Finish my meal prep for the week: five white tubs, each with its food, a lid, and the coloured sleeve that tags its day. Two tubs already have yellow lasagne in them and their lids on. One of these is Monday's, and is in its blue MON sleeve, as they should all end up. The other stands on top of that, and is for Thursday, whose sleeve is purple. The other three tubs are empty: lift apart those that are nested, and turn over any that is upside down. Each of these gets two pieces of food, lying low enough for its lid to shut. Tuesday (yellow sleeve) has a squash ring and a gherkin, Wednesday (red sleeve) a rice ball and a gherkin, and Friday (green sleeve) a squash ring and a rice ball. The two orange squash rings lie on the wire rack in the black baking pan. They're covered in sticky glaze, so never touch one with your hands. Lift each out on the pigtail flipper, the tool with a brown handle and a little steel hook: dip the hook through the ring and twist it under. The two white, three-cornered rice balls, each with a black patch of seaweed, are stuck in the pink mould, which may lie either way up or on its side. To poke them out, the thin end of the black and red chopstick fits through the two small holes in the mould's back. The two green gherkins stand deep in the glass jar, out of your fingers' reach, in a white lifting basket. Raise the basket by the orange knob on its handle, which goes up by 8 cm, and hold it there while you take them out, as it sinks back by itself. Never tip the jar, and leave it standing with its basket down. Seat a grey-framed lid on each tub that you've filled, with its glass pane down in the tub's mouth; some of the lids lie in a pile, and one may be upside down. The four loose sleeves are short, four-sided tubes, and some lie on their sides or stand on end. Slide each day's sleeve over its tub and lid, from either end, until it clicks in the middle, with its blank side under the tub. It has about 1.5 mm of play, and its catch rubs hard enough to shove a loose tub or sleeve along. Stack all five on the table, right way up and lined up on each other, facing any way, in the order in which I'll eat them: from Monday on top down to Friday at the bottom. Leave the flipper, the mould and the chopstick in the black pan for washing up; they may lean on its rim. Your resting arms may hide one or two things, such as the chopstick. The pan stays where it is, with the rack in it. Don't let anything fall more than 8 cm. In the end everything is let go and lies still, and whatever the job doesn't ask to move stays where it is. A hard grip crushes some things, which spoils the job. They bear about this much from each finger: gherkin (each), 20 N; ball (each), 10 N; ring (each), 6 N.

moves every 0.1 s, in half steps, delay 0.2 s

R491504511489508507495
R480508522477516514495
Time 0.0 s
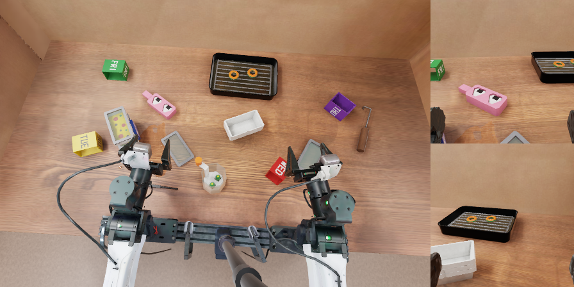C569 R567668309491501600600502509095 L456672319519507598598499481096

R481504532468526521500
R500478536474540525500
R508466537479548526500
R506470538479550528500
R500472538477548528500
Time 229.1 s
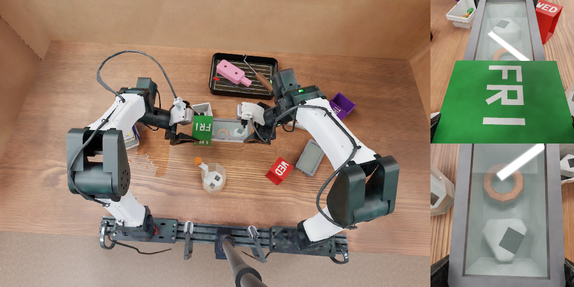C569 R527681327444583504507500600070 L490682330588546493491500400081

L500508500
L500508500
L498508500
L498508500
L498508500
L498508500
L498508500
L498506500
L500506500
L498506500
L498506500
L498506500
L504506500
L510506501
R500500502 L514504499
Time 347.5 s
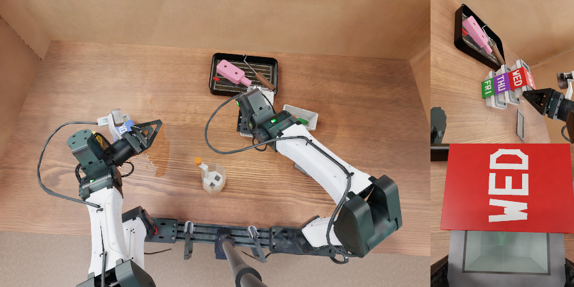C569 R535680337509583555599499486070 L460662325568519571547415478094

hold
hold
hold
R498500500500500502522 L472510499503488512500
R498500500500500502522 L443522496506478523500
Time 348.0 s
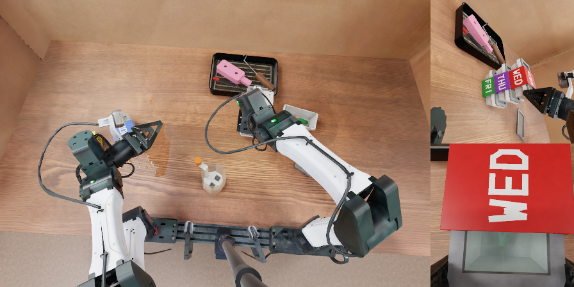C569 R534680337509583555599499486070 L460663325568519571547415478094

R498490498500500500518 L421526498512472535500
R495482494 L418526500514474543500
R496482496 L444516502514484535500
R492460497 L442514502512486539500
R489442495 L432518501508482539500
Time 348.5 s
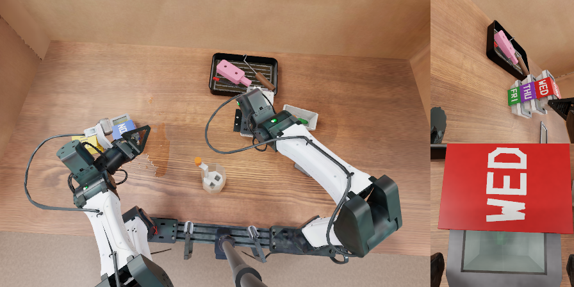C569 R535680337509584554599498486091 L447668323551527582562423487094

R492446497506500503500 L444512504505486534500
R489434495509500505500 L440512504504486538500
R489424487507500505500 L428514503502484540500
R487426491509500507500 L436506504504486536500
R504424481513506507500 L438502504502488536500
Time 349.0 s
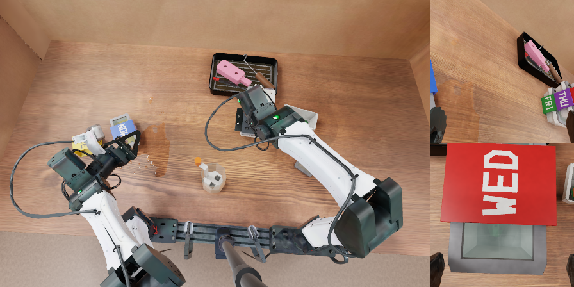C569 R536675335511585551599495487091 L436674322535535587577436495094

R526428463509510505500 L434502505498488536500
R532428459509512505500 L432500505498486536500
R544440459511514505500 L430500505496488539500
R556458458511516505500 L428500505496488539500
R569476449508518503500 L424500506494488539500
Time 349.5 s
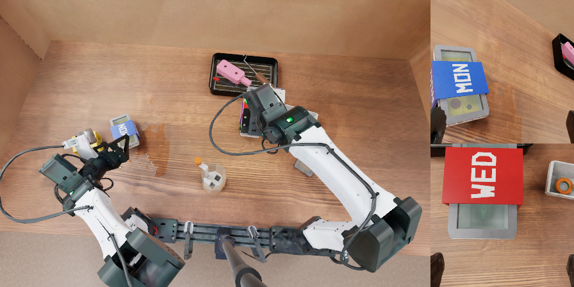C569 R540665328511584553599497483091 L425679321520544588587451505094

R558494456502516500500 L440492506497492530500
R556500456500516500500 L438492506495492531500
R562504454498516498500 L432492507493492533500
R575502444498518498500 L422496506492490537500
R554496458502514500500 L436492506495492531500
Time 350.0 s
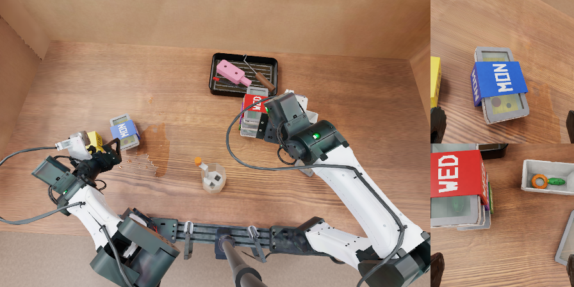C569 R551663320515583554597499474091 L415684320507552585593465513094

R552510459502512500500 L434494507491492529500
R558528454498514498500 L428496507489492529500
R567534447498516498500 L416500506485492534500
R545520463500510500500 L434494505491494527500
R533534471500508500500 L439502508491494527500
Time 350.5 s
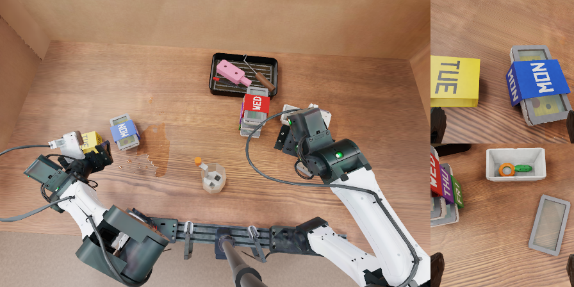C569 R565666311521583552593499463091 L404687319495559581596481520094

R529556473498508500500 L435508515489496527500
R537574464496510500500 L431520515484494526500
R525552473496508500500 L443510514488496521500
R520552476498508500500 L459494510494496517500
R518562480500508502500 L471482513499498512500
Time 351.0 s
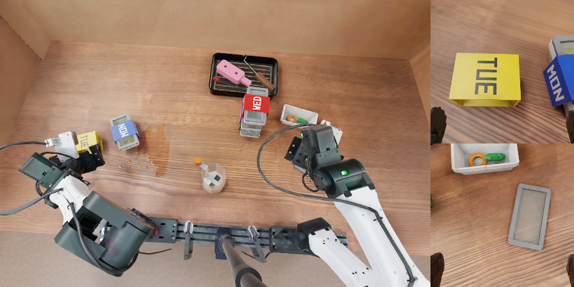C569 R573676305526583550589499455091 L395694319485565574597495524094

R525576473498512500500 L477478514503500510500
R520558478496510500500 L480478516503500508500
R515548484496508500500 L481478516505502508500
R513542491500508502500 L481478516505502508500
R513542489500506500500 L487482513503502506500
